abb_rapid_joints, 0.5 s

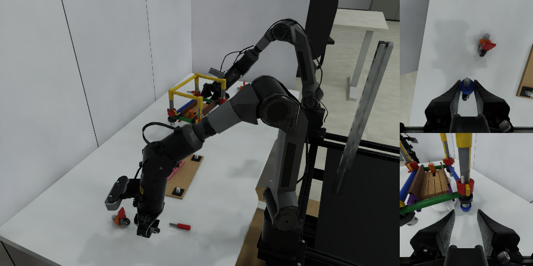R joints -7 114 -56 -91 -57 42, 405 -182 71, 42 79 -44, 88 -48 -1, 47. L joints 28 92 -54 -5 45 15, 284 444 52, 18 5 -98, 29 -96 1, 27. Camera -31 842 643, 34 -77 -55, -91 -41 0
T_ROB_R: MoveAbsJ [-6.8,113.6,-55.6,-91.5,-57.4,42.0], vmax, fine, tool0;
T_ROB_R: g_MoveTo 46.7;
T_ROB_L: MoveAbsJ [27.9,92.1,-54.2,-4.9,44.8,14.7], vmax, fine, tool0;
T_ROB_L: g_MoveTo 27.5;

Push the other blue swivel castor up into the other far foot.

T_ROB_R: g_MoveTo 47.6;
T_ROB_L: MoveAbsJ [28.1,91.1,-55.1,-4.7,46.2,14.2], vmax, fine, tool0;
T_ROB_L: g_MoveTo 18.0;
